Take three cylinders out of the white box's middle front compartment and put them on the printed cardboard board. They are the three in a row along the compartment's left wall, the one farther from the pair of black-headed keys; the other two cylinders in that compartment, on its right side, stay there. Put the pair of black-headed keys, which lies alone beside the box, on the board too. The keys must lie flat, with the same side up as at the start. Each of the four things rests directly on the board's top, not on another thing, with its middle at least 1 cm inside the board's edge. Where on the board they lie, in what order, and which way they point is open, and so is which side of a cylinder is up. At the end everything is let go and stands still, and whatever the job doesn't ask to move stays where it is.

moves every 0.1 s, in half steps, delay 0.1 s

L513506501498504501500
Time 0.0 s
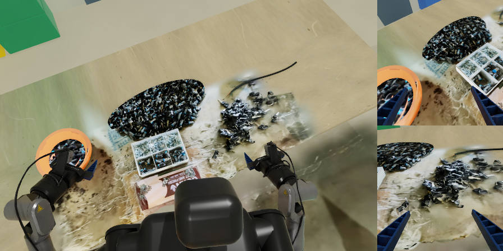C566 R569768340469557576594504534101e584754228 L391738324523559578596502471101e391729218

L528512503498510504500
L554524505494522509491e484466494
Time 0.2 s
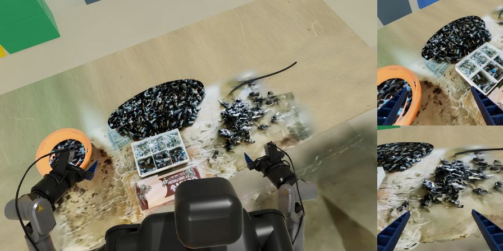C566 R569768340469557576594504534101e584754228 L393739324525559577595502468101e390728218

L574534507490530514491e476452499
L586546503483540518484
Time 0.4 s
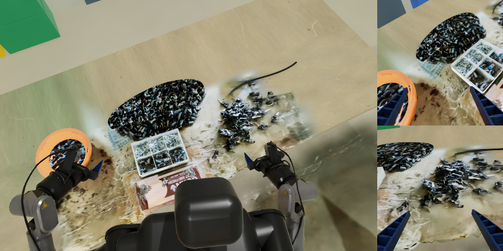C566 R569768340469557576594504534101e584754228 L400742325529563572591506458094e388725219

L591546505484548520488
L593544506483552521482
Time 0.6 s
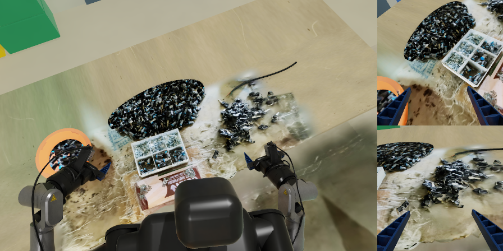C566 R569768340469557576594504534101e584754228 L409747326536569563582510443083e385721223

L591546505483552521488e463424572
L588546507483554521482e467412584
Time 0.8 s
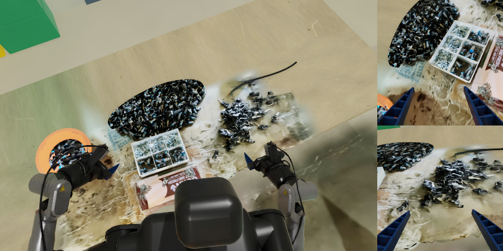C566 R569768340469557576594504534101e584754228 L419751326541575551569512428072e381714230

L583550503479554523487
L583546506482552524484
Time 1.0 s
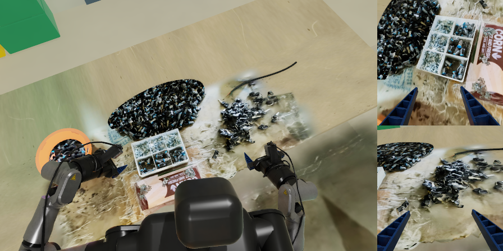C566 R569768340469557576594504534101e584754228 L425755326543580541557511418064e379708237

L584544507484552523490
L585546509485552522494
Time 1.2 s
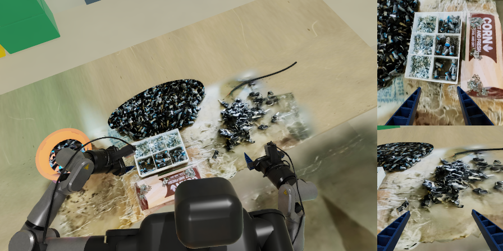C566 R569768340469557576594504534101e584754228 L433761326543586527540509409054e379705250

L591546512487550520500e549530633
L586544511488542518500e551518615
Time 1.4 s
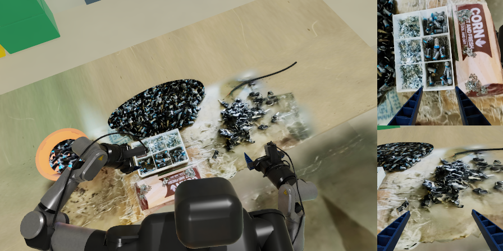C566 R569768340469557576594504534101e584754228 L444767327539591512518505402051e384709266

L573542509490536514500
L552530506494524509500
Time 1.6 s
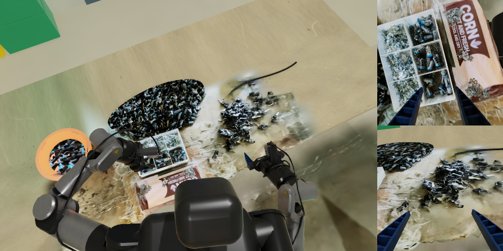C566 R569768340469557576594504534101e584754228 L452772328535594503504502400051e389711275

L535520503496512505500
L516510502e508482519
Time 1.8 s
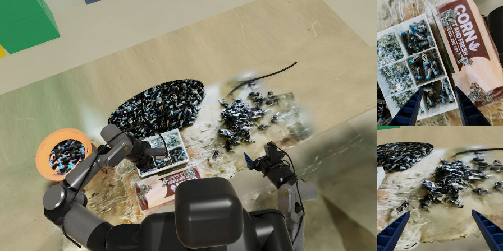C566 R569768340469557576594504534101e584754228 L455774329533594500500501400051e392712280

L506504501e500478507
L495498503
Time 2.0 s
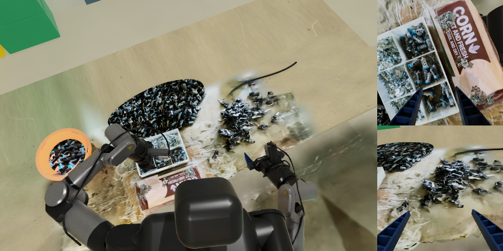C566 R569768340469557576594504534101e584754228 L456774329533594500499500400051e393711281

L498500501
hold
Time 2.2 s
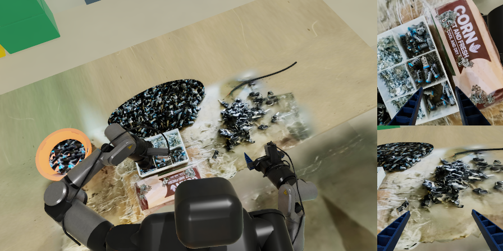C566 R569768340469557576594504534101e584754228 L456774329533595500499500400051e393710281

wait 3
L502508506503498505493
L504518514507494510493
L510532522515488523478
